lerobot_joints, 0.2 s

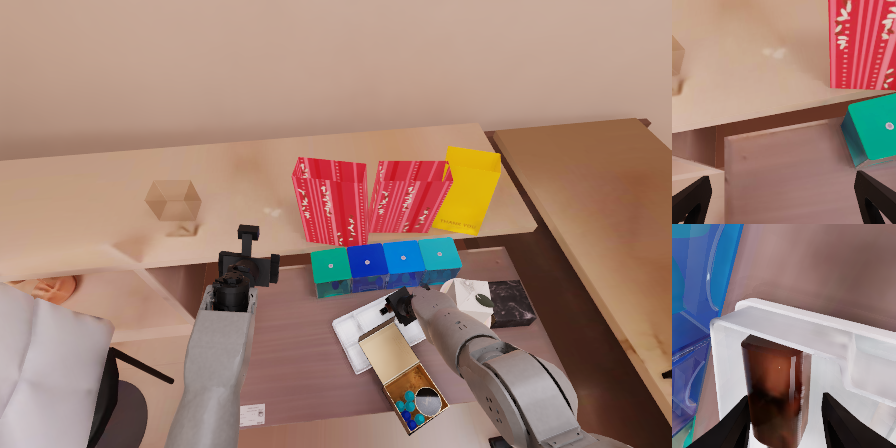R joints -30 1 20 12 -85 -17 -13, 602 -108 27, 36 24 -90, -77 -48 -43, 43. L joints -6 8 0 -101 0 45 1, 585 277 366, 76 6 -64, -3 -99 -12, 89. Torso joints -63. Base. Camera 162 57 1070, 60 2 -80, 1 -100 -2
{"right_j1.pos": -30.2, "right_j2.pos": 0.8, "right_j3.pos": 19.6, "right_j4.pos": 11.5, "right_j5.pos": -84.7, "right_j6.pos": -17.1, "right_j7.pos": -12.8, "right_grip.pos": 48, "left_j1.pos": -6.4, "left_j2.pos": 8.0, "left_j3.pos": 0.2, "left_j4.pos": -101.5, "left_j5.pos": -0.2, "left_j6.pos": 45.3, "left_j7.pos": 1.4, "left_grip.pos": 99, "t1.pos": -62.9, "forward.pos": 0.0, "left.pos": 0.0, "turn_left.pos": 0.0}

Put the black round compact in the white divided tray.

{"right_j1.pos": -30.5, "right_j2.pos": 0.9, "right_j3.pos": 19.8, "right_j4.pos": 11.3, "right_j5.pos": -84.8, "right_j6.pos": -17.0, "right_j7.pos": -12.8, "right_grip.pos": 47, "left_j1.pos": -6.4, "left_j2.pos": 8.0, "left_j3.pos": 0.2, "left_j4.pos": -101.5, "left_j5.pos": -0.2, "left_j6.pos": 45.3, "left_j7.pos": 1.4, "left_grip.pos": 99, "t1.pos": -62.9, "forward.pos": 0.0, "left.pos": 0.0, "turn_left.pos": 0.0}
